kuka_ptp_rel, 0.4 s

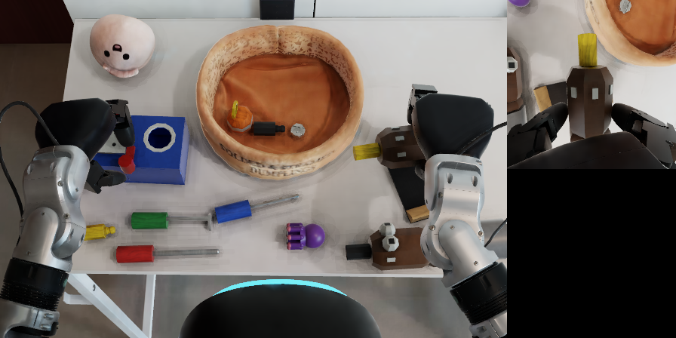R joints -25 -35 26 -2 -54 36 19, 374 -171 92, 22 12 -97, 96 14 24, 49, tips -17 55 129, -18 113 126, -50 44 58. L joints -23 39 -13 3 41 18 -30, 348 203 88, -1 -31 -95, 99 -14 4, 35, tips 10 62 124, 12 105 131, 46 41 54. Camera 1 3 849, 40 4 -92, 3 -100 -3

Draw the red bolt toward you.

R: PTP_REL {A1 -5.10, A2 1.51, A3 1.63, A4 20.30, A5 3.13, A6 -16.90, A7 -12.78}
R: GRIP(1.7)
L: PTP_REL {A1 4.88, A2 0.52, A3 0.90, A4 -4.99, A5 0.29, A6 0.98, A7 0.41}
L: GRIP(33.4)
